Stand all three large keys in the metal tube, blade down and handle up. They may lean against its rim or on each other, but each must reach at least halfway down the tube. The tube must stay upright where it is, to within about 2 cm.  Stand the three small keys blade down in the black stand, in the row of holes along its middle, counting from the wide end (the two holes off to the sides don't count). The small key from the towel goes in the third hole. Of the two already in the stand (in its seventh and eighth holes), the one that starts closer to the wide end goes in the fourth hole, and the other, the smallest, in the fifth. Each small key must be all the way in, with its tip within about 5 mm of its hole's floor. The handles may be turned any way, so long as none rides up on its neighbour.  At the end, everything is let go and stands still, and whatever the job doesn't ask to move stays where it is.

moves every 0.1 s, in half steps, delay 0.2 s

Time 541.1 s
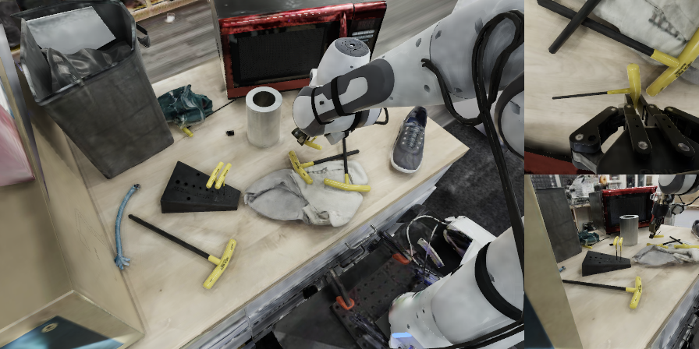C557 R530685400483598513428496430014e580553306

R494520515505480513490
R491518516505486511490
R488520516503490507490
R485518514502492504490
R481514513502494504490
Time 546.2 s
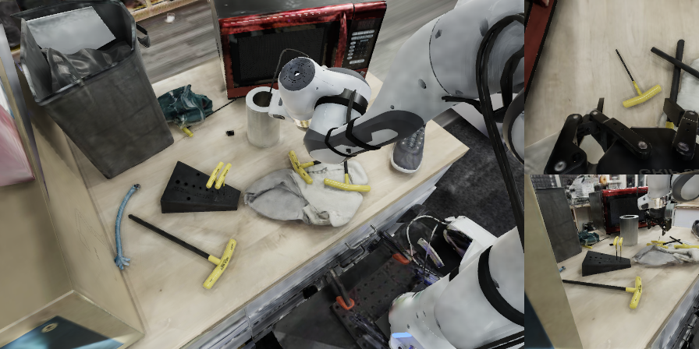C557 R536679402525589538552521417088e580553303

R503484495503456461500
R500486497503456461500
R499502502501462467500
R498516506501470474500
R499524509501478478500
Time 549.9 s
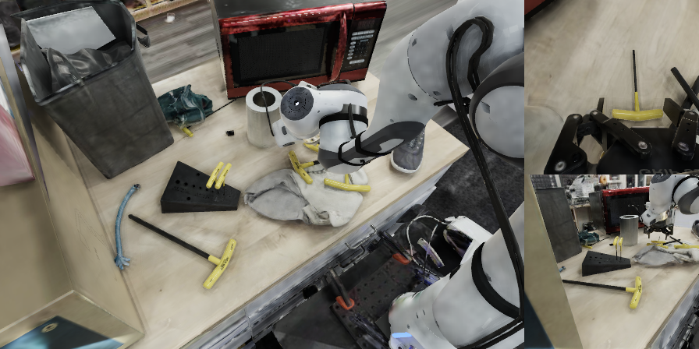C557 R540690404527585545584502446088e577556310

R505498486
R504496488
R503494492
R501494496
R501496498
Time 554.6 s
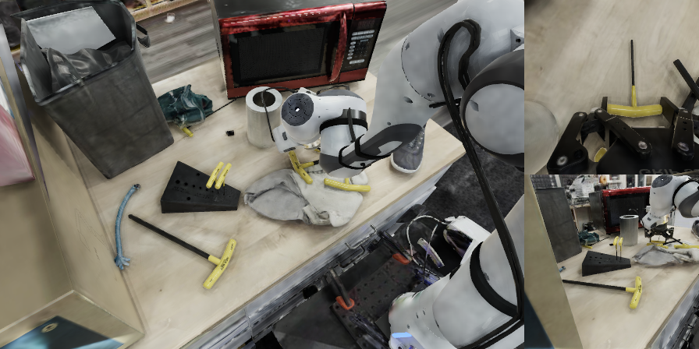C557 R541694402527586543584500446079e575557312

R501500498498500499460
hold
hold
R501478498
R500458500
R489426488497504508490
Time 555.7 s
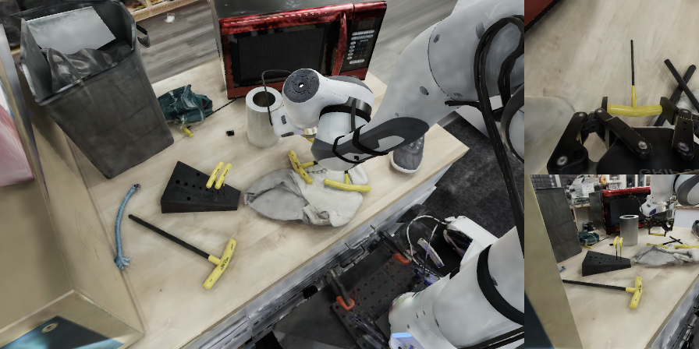C557 R536681399521590539581506442079e581552303

R425442443487518542490
R421448452488516541490
R433460467491512533490
R429464472491512533490
R426464477491514533490
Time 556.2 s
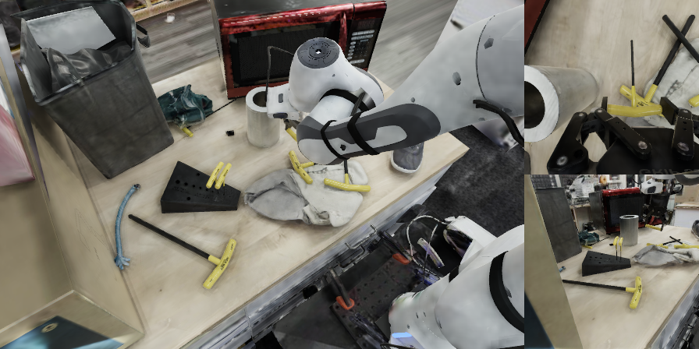C557 R523669388500596527569520431079e587549291

R428466481493512531490
R424464483493512531490
R417462486491514533490
R419464490493514531490
R414464493491514530490
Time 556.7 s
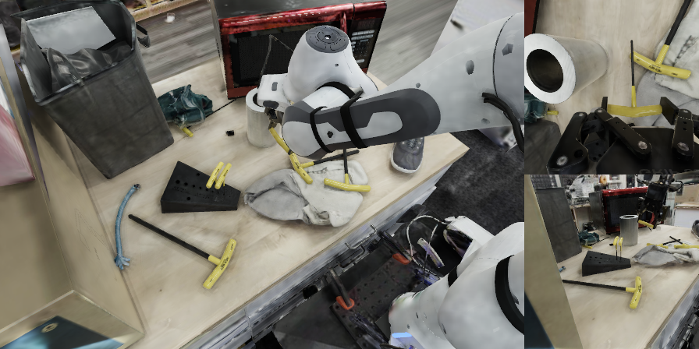C557 R510663380483596520558527423079e589549287

R412464497490514532490
R414466501491514530490
R413468502491514530490
R407470503488516531490
R414476508490516528490
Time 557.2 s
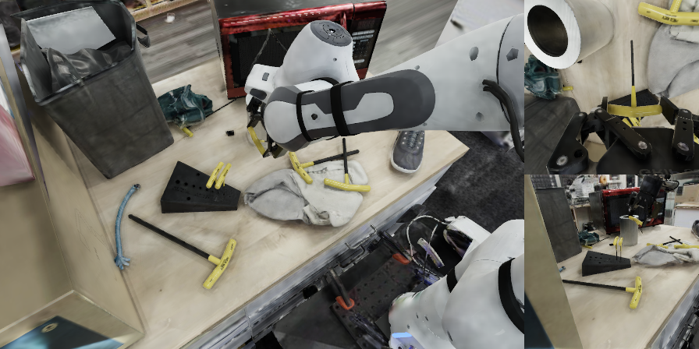C557 R496657375466593515547530417079e589549286

R410480510489516529490
R405482509488518531490
R415488513489516526490
R412490514489520526490
R408490513486522530490
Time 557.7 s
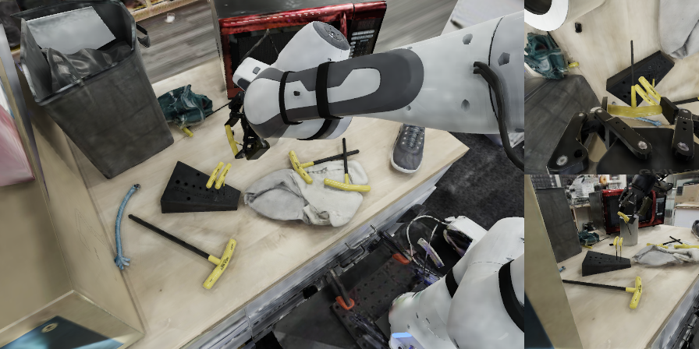C557 R479650369448585509531529409079e587549287

R422494516488518524490
R419498514487520525490
R414500511486526527490
R412504507483530532490
R416512502481532531490
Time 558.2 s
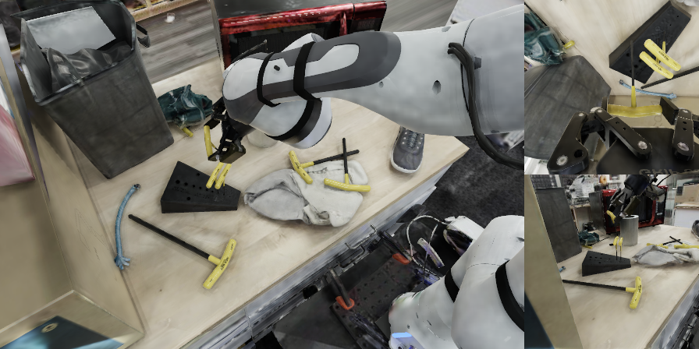C557 R467648365435576507517523404079e583549289

R430522502480536528490
R443528504480538525490
R460540508483534520490
R474546513488528514490
R482548519493522507490
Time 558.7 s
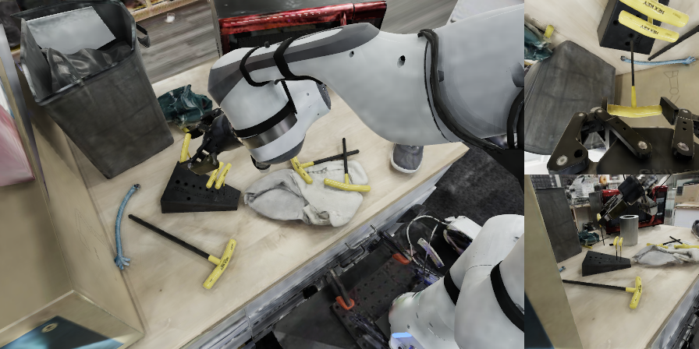C557 R453648359420559510492507401079e576551291

R487546522496518502490
R487540522498512499490
R489538522500508497490
R491536523501506496490
R492536521502504497490
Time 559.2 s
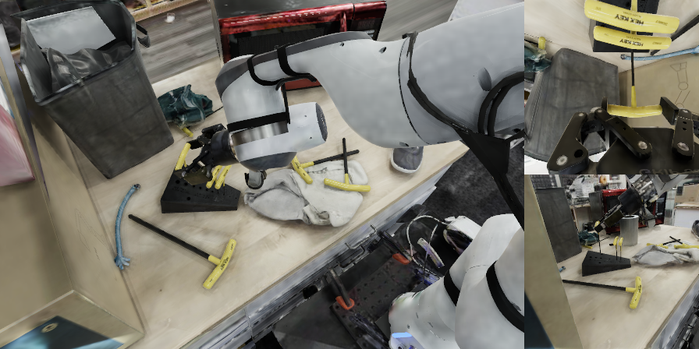C557 R451653358417553516481500402079e573552293

R492536521
R492534521
R492528521
R492522521
R494518523
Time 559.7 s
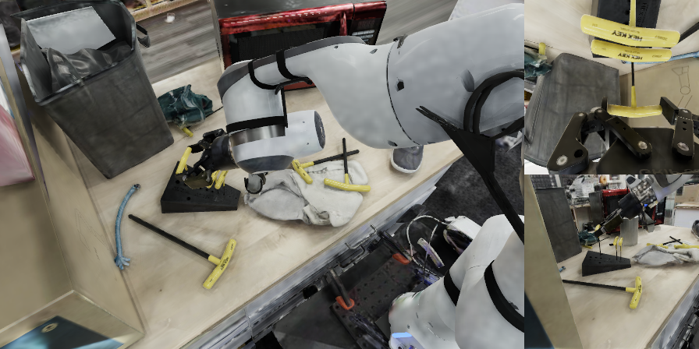C557 R451656358417554517480500402079e571553294

R494516523
R495514521
R496512517
R498508510
R501504506
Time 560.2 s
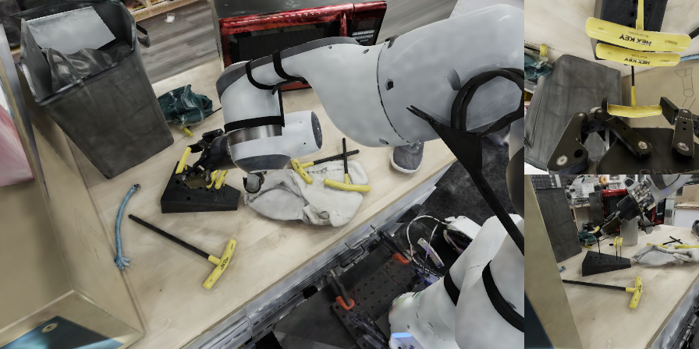C557 R450658360418554517480500402079e569553295

hold
R504496501
R506496499
R504496498
R504496498
R504496498
R502496497
R502496497
R502496497
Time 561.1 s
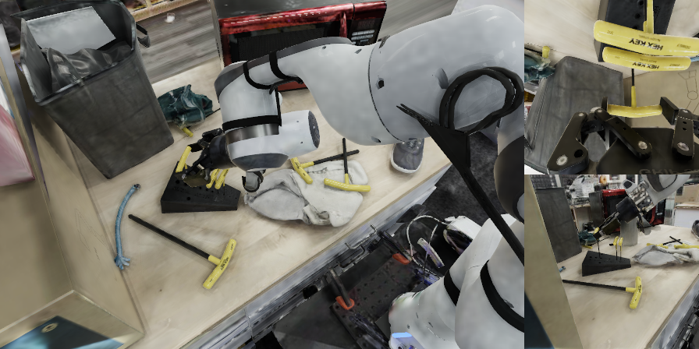C557 R450659361418554518479501402079e568554296

R501498496
R502500497
R502500497
hold
hold
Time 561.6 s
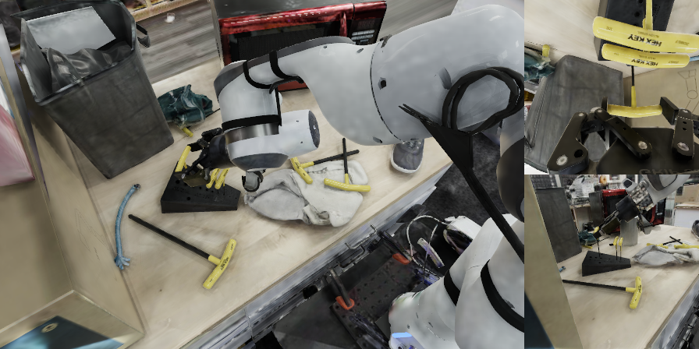C557 R450659361418554518479501402079e568554296

hold
hold
R502502497
R502504497
R502506497
R501506498
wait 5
R497504500
R497506500
R500508500
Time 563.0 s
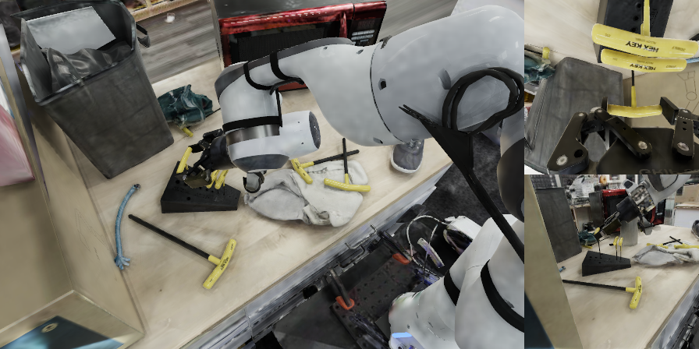C557 R450660361418555518479501402079e568554296

R500510500
R500510500
R497514500498498499490
R494518501
R493520503500498497490
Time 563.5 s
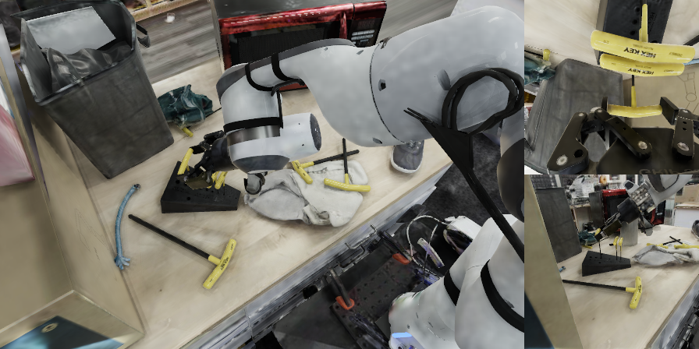C557 R451661360419555518479501402079e568554296

R490524503499498494490
R489526505499498494490
R489526505497498493490
R485528507499498492490
R484528508499500492490
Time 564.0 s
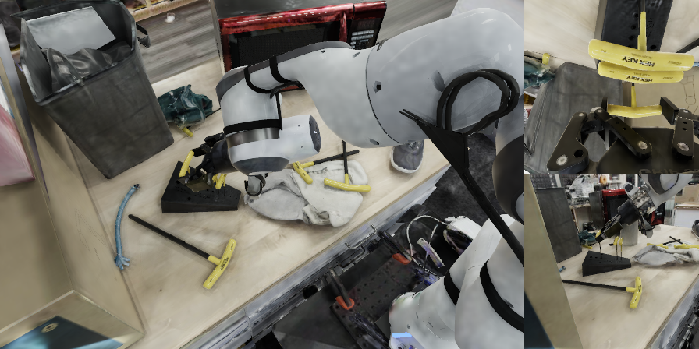C557 R451663360419556518479501402079e567554297

R484526508499500492490
R484526508497502490490
R483526510497502490490
R483524510497502490490
R486520510497502493490
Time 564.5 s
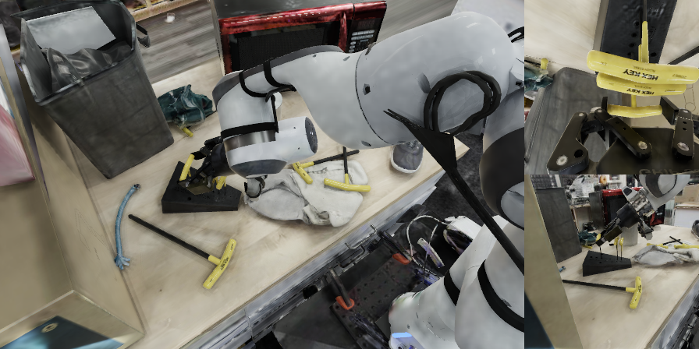C557 R451666360421558517480501402079e565555298

R486514510497502493490
R487510508
R487508508
R487506508
R488506506
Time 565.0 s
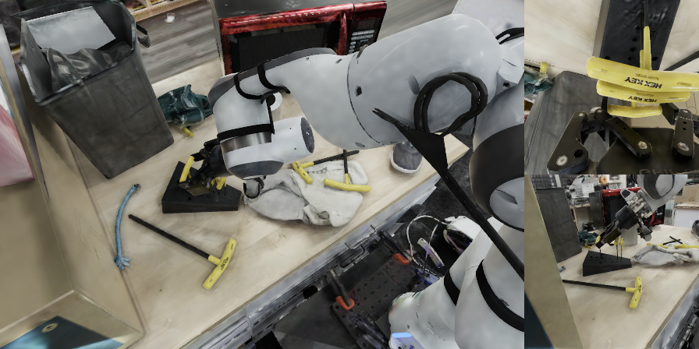C557 R451668360422560517480501402079e564556299

R490506503
R494504501
hold
hold
hold
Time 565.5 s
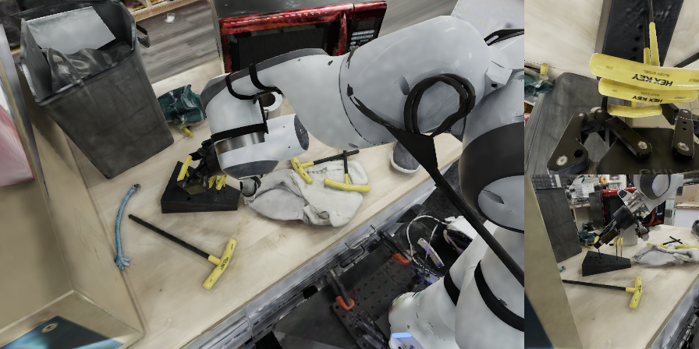C557 R449669361423562517479501402079e562557299

hold
hold
R501500498500500500514
R503500500500500500510
R503500500500500500510
R503500500500500500505
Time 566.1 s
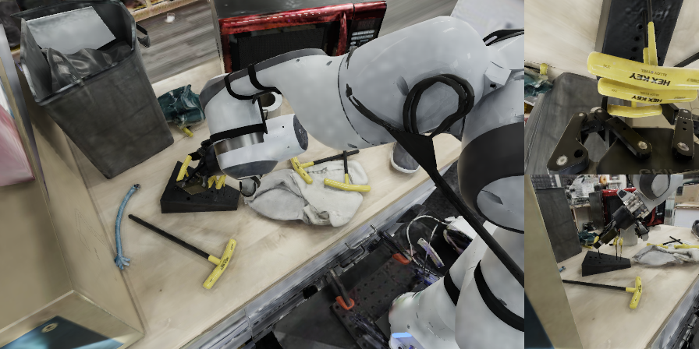C557 R449669361423562517479501402081e562557299

R503480500
R504460501
R506452499491496491500
R508448499486494488500
R510458492486494485500
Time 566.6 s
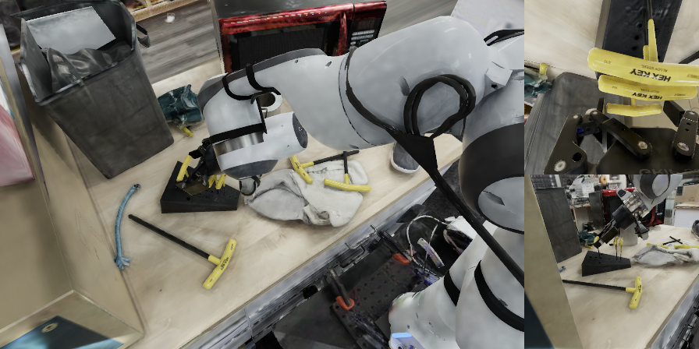C557 R449668361424563516480500402088e562557299

R521472488479494478500
R530484485477494474500
R533494484478494475500
R545496481475494470500
R558496480472494463500
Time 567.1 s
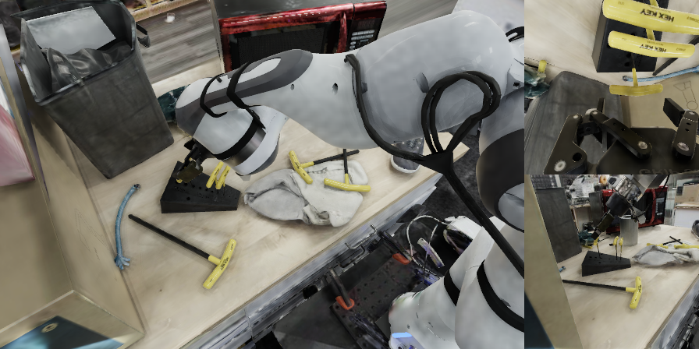C557 R448661362432573507483494402088e565555298

R571496479472494456500
R577492478475498453500
R575490480480500449500
R573490480484502450500
R553492484489502463500
